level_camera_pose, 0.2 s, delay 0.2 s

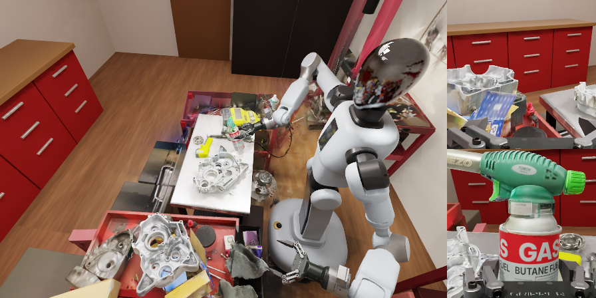R 69 959 954, -93 35 -13, -10 11 99, 66. L 173 844 246, -83 27 48, 50 1 87, 102. Camera 1100, 0 75 66, 100 0 0
R517740489407535487490511599066 L543711311417527548550501587102

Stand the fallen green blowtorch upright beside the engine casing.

R517743489403511480480502598024
